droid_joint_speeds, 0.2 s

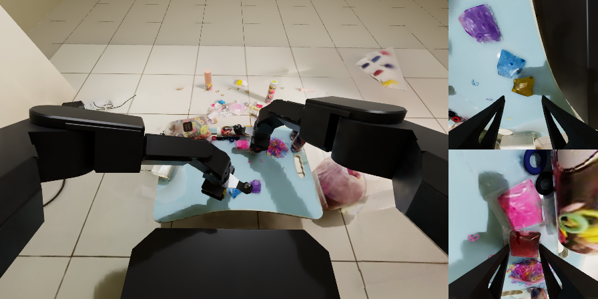R joints -56 7 93 -26 -40 42 40, 622 -115 13, 3 1 -100, 98 -20 2, 51. L joints 54 -18 -104 82 37 -31 -56, 429 37 51, 0 -3 -100, -92 39 -2, 64. Torso joints 268. Base. Camera 220 23 646, 52 0 -86, 1 -100 1

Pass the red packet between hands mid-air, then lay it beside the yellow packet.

[0.04, 0.19, -0.19, -0.49, -0.32, -0.35, 0.58, 0.53, 0.00, -0.17, 0.06, 0.47, -0.43, 0.52, -0.22, 0.35, 0.000, 0.000, 0.000, 0.00]
